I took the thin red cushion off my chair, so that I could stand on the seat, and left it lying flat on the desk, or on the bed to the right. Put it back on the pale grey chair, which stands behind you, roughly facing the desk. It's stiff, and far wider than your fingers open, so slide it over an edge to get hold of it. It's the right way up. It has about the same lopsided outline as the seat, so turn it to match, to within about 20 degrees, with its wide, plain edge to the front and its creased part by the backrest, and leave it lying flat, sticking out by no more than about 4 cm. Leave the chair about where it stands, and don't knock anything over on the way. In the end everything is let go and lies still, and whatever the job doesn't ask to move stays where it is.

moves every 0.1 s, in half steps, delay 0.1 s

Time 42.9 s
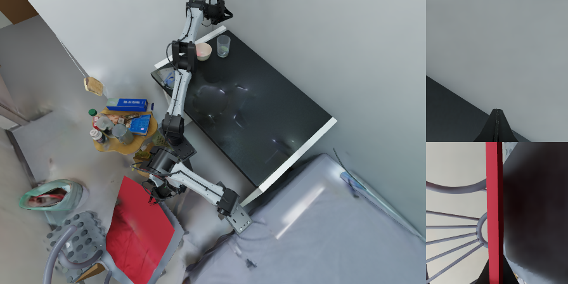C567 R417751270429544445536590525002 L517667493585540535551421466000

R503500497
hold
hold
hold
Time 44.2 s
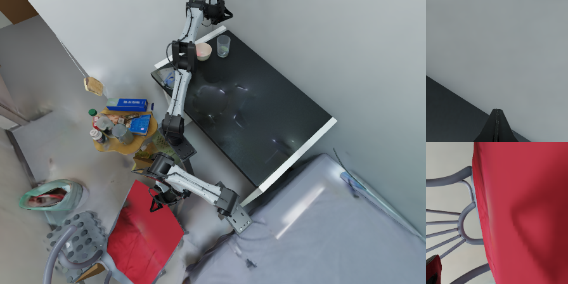C567 R422767266433548444542587525084 L517667493585540535551421466000

R491556521520508491500
R491548521520506491500
R496538524524506484500
R499530527529506478500
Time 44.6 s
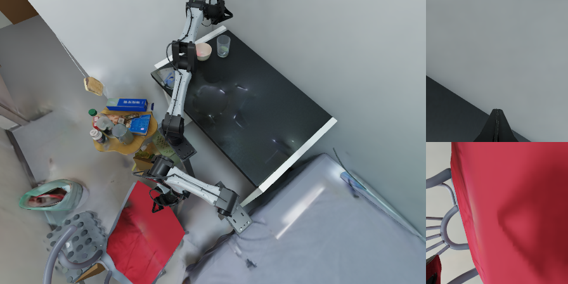C567 R423776266436555446548583529085 L517667493585540535551421466000

R497518533535504478500
R483502541541504481500
R473492549543502486500
R474494550545502485500
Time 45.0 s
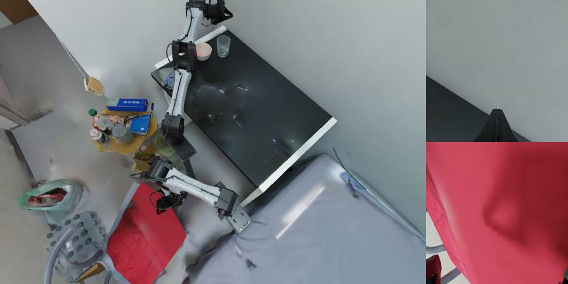C567 R428781266449570451562570536085 L517667493585540535551421466000

R486492550542502482500
R490488551542502479500
R489460553539502485500
R487436551537502491500
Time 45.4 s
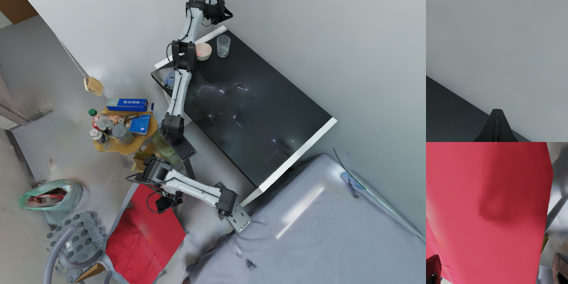C567 R431782268462583459571555544085 L517667493585540535551421466000

R479412546530502498500
R473404540524502504500
R473400535521502507500
R478400532519502507500
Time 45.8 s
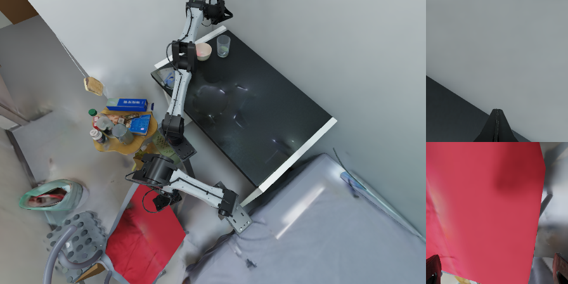C567 R431769270466587465573548548085 L517667493585540535551421466000

R481432529517502505500
R479462527516502507500
R488486524514502502500
R494492524514502500500
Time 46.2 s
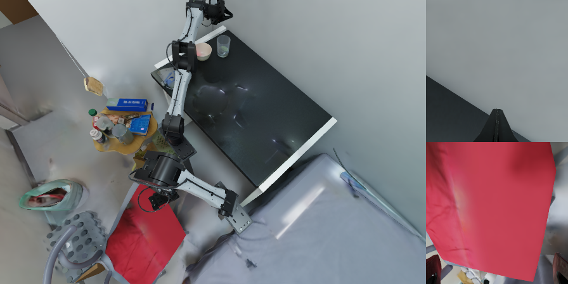C567 R430760271464587466572549549085 L517667493585540535551421466000

R492492523514502502500
R488490524514504502500
R488490522513502504500
R489492517510502504500
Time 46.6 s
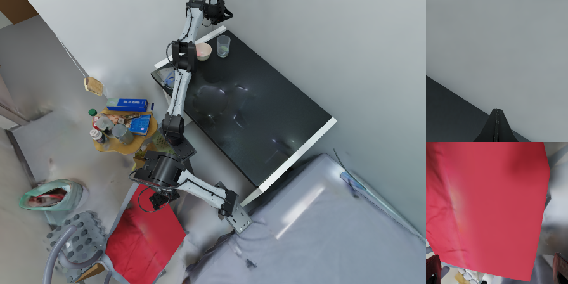C567 R430760272465588468573547550085 L517667493585540535551421466000

R493496510506502503500
R499498504
hold
hold
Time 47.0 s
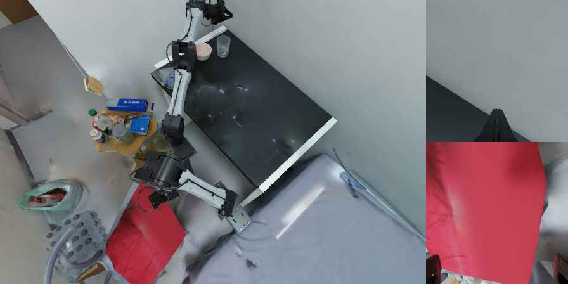C567 R429759274464589472572546552085 L517667493585540535551421466000

hold
hold
hold
hold
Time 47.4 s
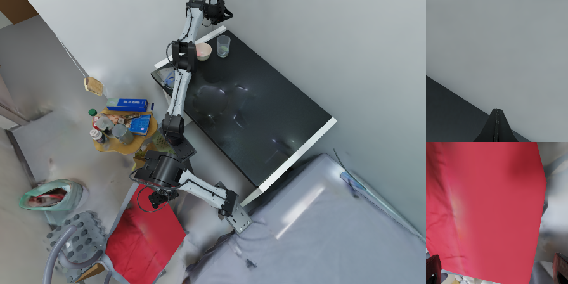C567 R429759274463589472572546552085 L517667493585540535551421466000

hold
hold
hold
hold
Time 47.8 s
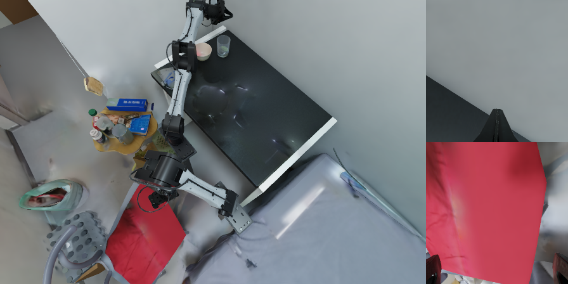C567 R429759274463589472572546552085 L517667493585540535551421466000

hold
hold
hold
hold
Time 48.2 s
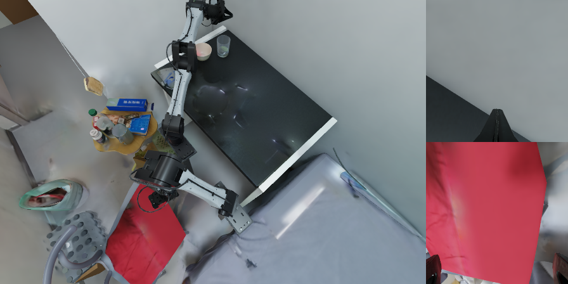C567 R429759274463589472572546552085 L517667493585540535551421466000

done
